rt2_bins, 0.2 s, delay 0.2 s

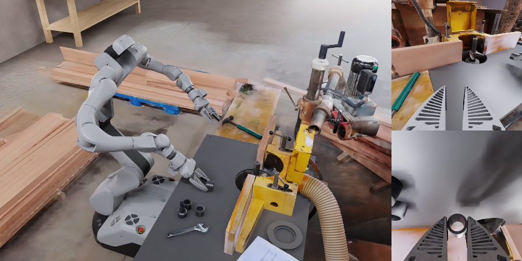R 553 -217 58, 69 15 -71, -12 99 8, 45. L 449 256 141, 78 -38 -50, -43 -90 0, 41. Camera 955 -1459 1288, -29 77 -56, 94 35 0

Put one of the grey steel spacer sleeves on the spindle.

0 130 128 138 153 134 102 255 128 128 128 128 128 128 165
